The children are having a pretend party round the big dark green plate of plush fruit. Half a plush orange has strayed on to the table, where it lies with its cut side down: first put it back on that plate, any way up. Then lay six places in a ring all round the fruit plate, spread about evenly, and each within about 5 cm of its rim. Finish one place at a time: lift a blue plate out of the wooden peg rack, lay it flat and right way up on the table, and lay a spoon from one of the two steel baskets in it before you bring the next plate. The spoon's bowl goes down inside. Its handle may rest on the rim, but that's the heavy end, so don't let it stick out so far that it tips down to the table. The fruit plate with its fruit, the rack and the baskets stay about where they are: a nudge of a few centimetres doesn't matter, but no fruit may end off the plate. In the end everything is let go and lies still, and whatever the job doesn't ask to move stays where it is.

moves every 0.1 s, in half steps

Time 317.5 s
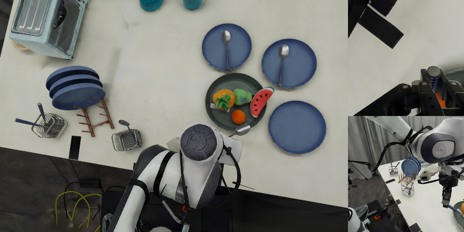C579 R505688246510599496455508589015e453568153

R584520535509506490490
R587520533509508490490
R590520534509508490490
R600522537509508490490
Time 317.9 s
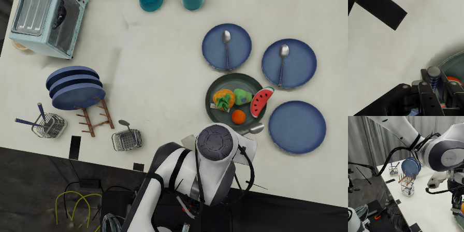C579 R516692248514599499459507591015e456569158

R585518534507506490490
R590520534509506490490
R594520535509506490490
R603522535510508489490
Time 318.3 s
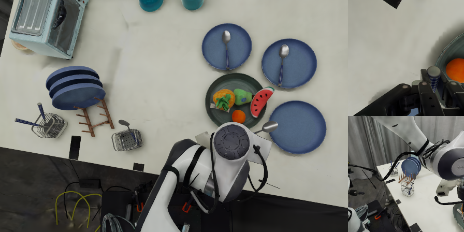C579 R527695250517598501464506593015e459571164

R588518531509506490490
R591518532507506490490
R596518534509506490490
R606518536508506488490
